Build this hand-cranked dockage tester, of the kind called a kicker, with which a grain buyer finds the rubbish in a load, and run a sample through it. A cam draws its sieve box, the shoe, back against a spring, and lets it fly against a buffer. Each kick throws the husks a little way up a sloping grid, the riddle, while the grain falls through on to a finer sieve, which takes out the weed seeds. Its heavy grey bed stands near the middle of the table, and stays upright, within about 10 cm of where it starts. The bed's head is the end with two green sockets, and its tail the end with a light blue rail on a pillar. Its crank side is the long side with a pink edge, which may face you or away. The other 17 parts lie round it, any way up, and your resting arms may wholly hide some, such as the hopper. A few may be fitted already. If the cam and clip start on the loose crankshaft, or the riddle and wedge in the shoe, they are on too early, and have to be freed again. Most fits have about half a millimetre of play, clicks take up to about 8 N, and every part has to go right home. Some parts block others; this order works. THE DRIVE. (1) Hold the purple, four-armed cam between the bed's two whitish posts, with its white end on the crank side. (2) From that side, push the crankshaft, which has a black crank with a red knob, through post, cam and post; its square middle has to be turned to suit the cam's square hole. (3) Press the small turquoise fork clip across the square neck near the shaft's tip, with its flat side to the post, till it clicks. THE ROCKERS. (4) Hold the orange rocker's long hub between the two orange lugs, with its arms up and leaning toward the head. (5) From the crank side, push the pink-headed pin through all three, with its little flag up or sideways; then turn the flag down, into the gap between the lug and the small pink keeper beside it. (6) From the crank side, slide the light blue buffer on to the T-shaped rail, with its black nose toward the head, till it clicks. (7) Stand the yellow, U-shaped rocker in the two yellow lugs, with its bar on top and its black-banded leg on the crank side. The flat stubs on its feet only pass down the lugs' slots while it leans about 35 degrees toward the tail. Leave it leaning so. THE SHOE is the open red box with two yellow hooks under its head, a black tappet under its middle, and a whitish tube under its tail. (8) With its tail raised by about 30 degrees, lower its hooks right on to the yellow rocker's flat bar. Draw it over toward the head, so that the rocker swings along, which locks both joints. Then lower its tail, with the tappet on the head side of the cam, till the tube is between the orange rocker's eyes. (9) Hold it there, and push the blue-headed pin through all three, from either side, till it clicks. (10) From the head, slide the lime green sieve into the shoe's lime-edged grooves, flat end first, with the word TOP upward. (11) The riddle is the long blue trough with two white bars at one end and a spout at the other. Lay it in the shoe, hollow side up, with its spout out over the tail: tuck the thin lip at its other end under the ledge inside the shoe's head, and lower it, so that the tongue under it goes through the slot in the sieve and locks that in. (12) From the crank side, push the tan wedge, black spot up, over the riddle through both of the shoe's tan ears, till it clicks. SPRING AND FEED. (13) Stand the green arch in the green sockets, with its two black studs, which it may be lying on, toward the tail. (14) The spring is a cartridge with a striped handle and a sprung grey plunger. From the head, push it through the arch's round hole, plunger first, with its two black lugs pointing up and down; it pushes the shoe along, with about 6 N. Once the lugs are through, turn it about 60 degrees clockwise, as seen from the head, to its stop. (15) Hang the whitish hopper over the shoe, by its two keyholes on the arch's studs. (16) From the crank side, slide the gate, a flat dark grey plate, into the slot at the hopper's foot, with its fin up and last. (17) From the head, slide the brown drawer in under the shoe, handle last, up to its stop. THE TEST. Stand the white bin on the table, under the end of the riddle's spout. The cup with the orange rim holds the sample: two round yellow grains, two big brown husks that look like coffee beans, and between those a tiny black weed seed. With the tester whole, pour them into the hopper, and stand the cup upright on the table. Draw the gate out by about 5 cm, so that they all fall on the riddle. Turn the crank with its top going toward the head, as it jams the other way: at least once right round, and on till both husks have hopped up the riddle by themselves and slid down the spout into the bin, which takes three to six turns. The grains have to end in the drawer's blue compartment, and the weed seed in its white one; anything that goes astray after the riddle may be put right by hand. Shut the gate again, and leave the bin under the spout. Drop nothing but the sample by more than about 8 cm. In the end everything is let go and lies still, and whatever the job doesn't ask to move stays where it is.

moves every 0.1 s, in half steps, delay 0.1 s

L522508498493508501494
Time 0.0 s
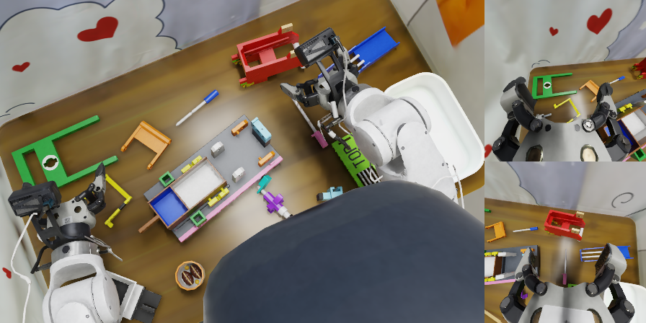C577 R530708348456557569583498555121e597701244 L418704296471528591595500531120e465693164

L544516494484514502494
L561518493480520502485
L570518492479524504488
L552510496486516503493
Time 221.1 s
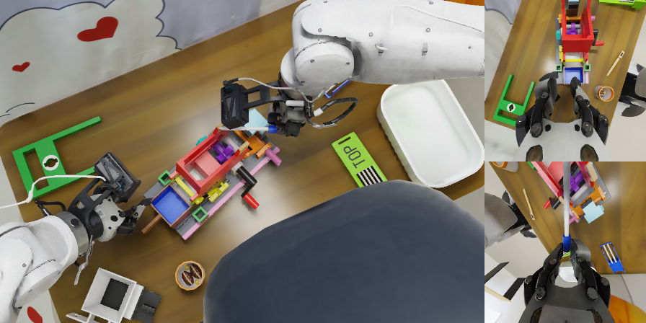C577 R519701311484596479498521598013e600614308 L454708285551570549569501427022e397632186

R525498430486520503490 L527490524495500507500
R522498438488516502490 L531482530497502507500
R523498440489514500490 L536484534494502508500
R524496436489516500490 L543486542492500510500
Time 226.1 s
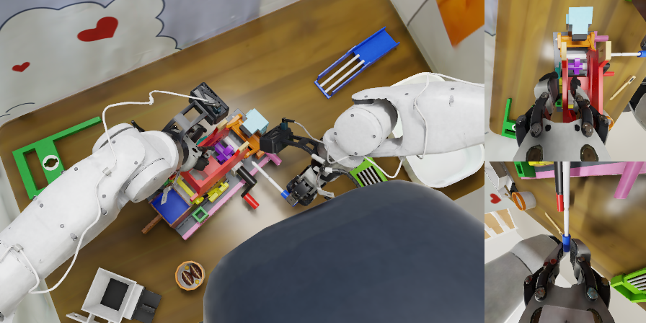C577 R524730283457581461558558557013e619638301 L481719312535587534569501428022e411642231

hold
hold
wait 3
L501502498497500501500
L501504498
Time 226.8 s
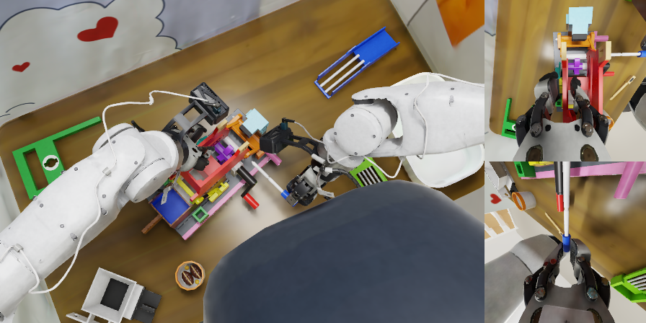C577 R524730283457581461558558557013e619638301 L481719312535587534569501428022e411642231

L501502498497502501478
L498500499500500500478
L500498500500500500490
L500498500500500500493
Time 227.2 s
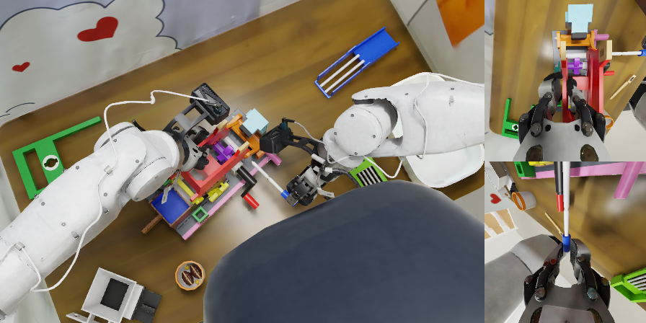C577 R524730283457581461558558557013e619638301 L481719311534588533569501427007e412642232

L500498500500500500493
L500498500500500500493
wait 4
R498498504499502502490 L499496497504500495493
R495498507 L497492497508500492493
R495500511 L493492497508500490493
R494500510502502501490 L496490498508500490493
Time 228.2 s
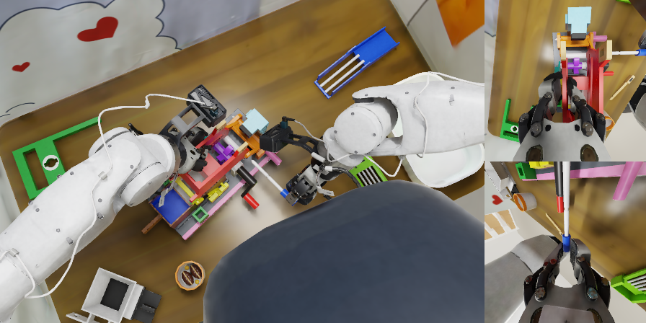C577 R524730284456581461558559557013e619639301 L480718311537585536569501427008e410642229

R495498507 L494492498508500490493
L495490496510500491493
L493492495510500491493
L496492494508500490493
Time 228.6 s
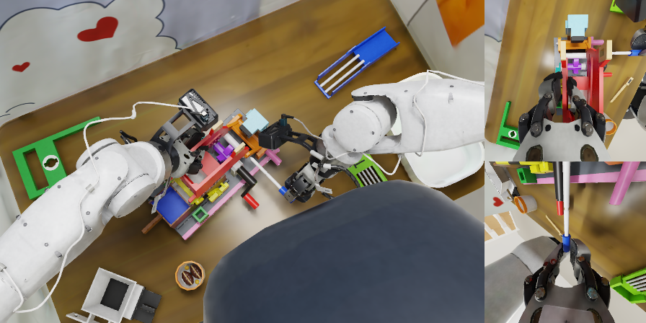C577 R523730285456581462558559556013e619639302 L480716310543580541568501427008e407642224

L495492496508500492493
L495492496508500492493
L497496497504500495493
hold
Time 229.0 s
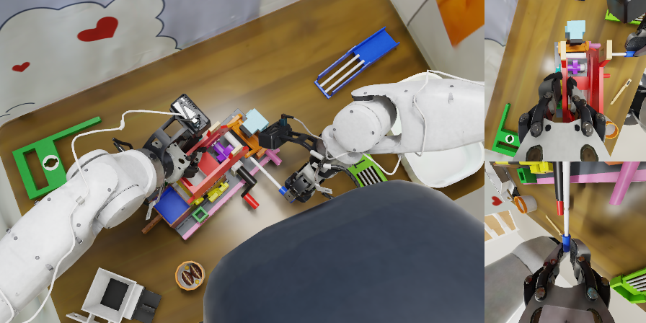C577 R523730285456581462558559556013e619639302 L479715310547575545569501427008e405643220

hold
hold
hold
hold
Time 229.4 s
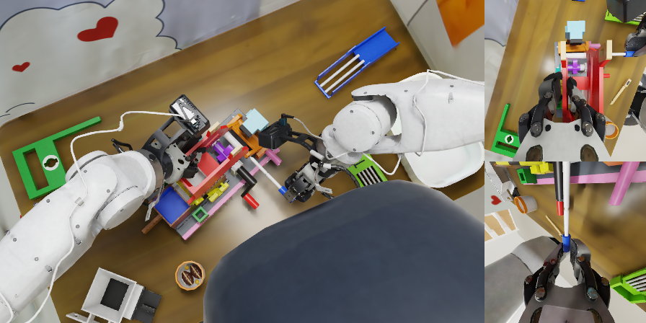C577 R523730285456581462558559556013e619638302 L479715309548575545569501427008e405643219

hold
hold
hold
hold
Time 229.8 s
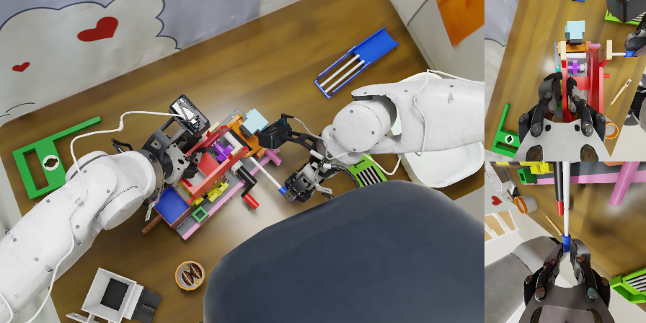C577 R523730285455581462558559556013e619638302 L479715309548575546568501427008e405643219

hold
hold
hold
hold
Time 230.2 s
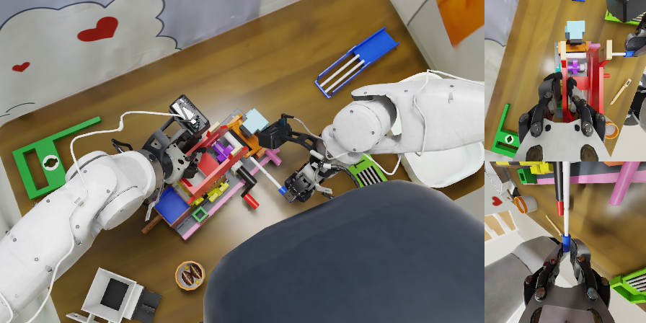C577 R523730285455581462558559556013e619638302 L479715309548575546568501427008e405643219

hold
hold
hold
hold
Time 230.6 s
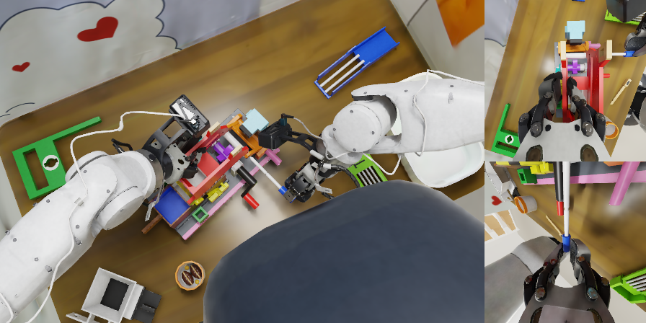C577 R523730285455581462558559556013e619638302 L479715309548575545568501427008e405643219

hold
hold
hold
hold
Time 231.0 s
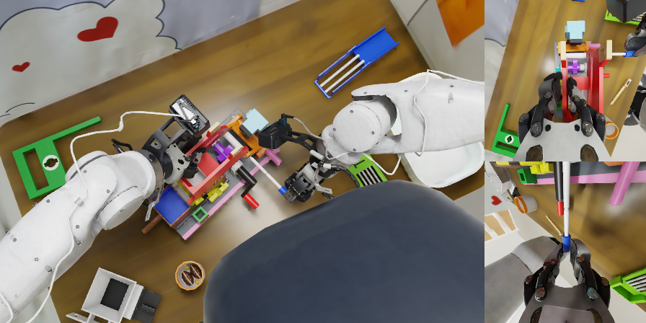C577 R523730285455581462558559556013e619638302 L479715309548575545568501427008e405643219

hold
hold
hold
hold
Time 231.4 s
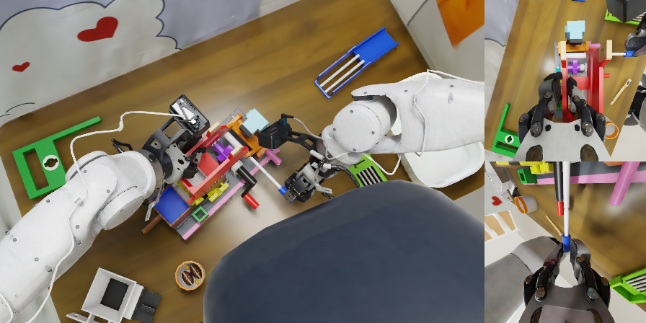C577 R523730285455581462558559556013e619638302 L479715309548575546568501427008e405643219

hold
hold
hold
hold
hold
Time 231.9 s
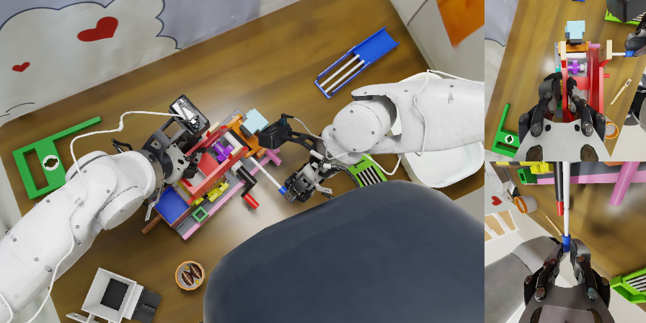C577 R523730285455581462558559556013e618638302 L479715309548575546568501427008e405643219

hold
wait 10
R497500503
R493498506 L501500498
R494498508 L501500498
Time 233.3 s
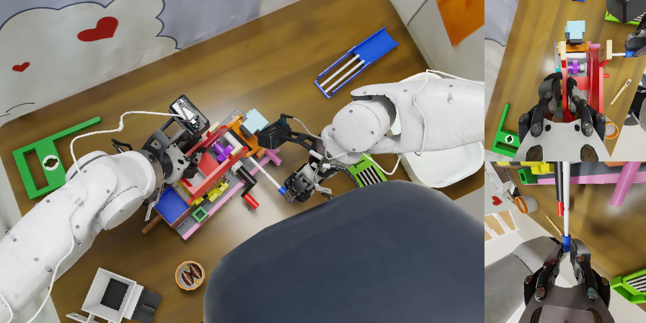C577 R523729285455581462558559556013e618638302 L479715309548575546568501427008e405643219

R494500508 L502500501
R495502507 L502500501
R495500507
R494500508
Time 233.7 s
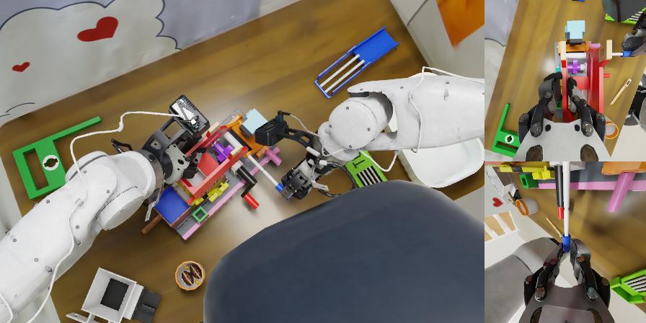C577 R521729286456581462558558556013e617638303 L479715309548575546569501427008e405643219

R492500510
R490500509
R488500512
R490500513
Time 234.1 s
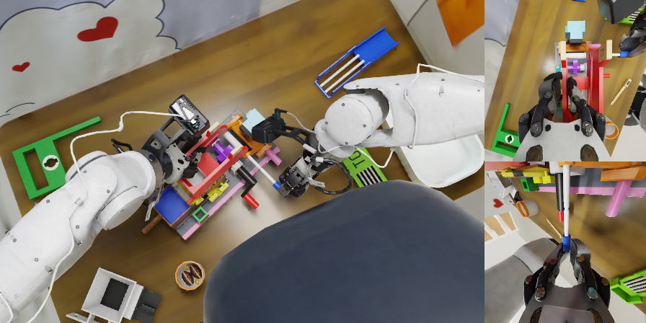C577 R520730288456581462558558556013e615639304 L479715310548575546569501427008e405643219

R490498513
R491498511
R491500511
R493500506
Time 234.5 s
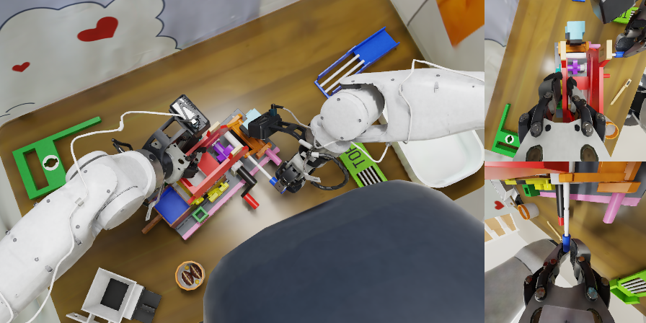C577 R518729290456581462558558556013e614639305 L479715310548575546569501427008e405643219

hold
hold
hold
R498500506
R496500509500502500490
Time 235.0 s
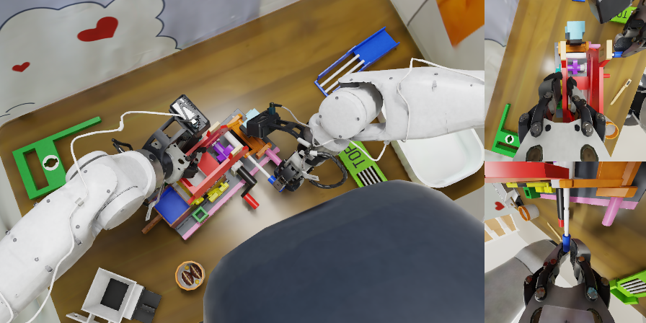C577 R518729291456581462558558557013e613639305 L479715310548575546569501427008e405643219

R494500510
R494500510
R493500512
R490500513
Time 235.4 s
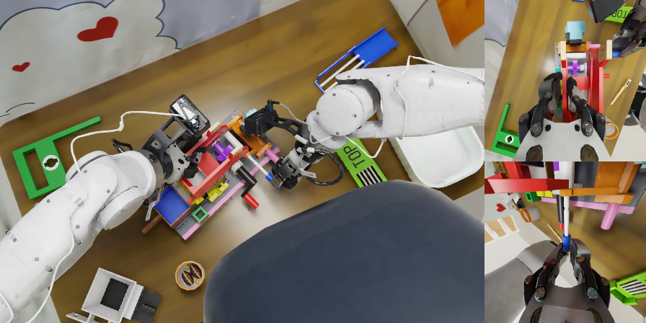C577 R516729292455581462559559556013e612639306 L479715310548575546569501427008e405643219

R493500512
R491500516
R489500517
R490500513
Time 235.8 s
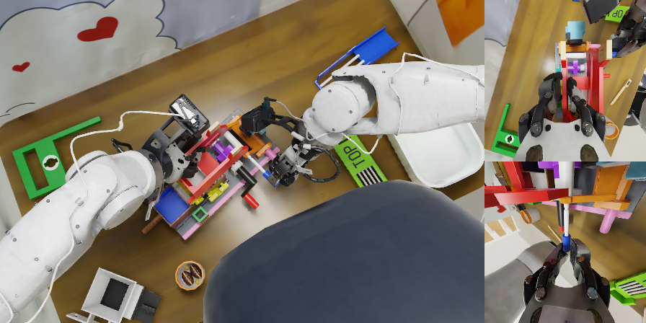C577 R515730293456581461559559556013e610639306 L479715310548575546569501427008e405643219

R489500515
R489498517
R490498518
R489498517
